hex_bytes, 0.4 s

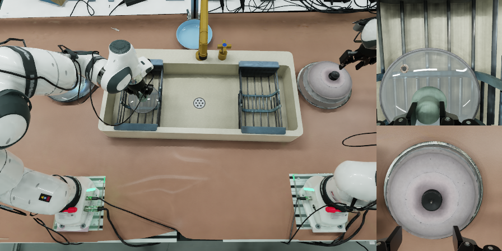R 668 826 537, -1 100 -1, 100 1 -4, 67. L -237 959 479, 0 100 1, 100 0 -4, 32. Camera 1035, -2 95 32, 100 2 0

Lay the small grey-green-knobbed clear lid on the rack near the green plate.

8227FF8918017FF7FE4088068077FA7FB80C7FE57E
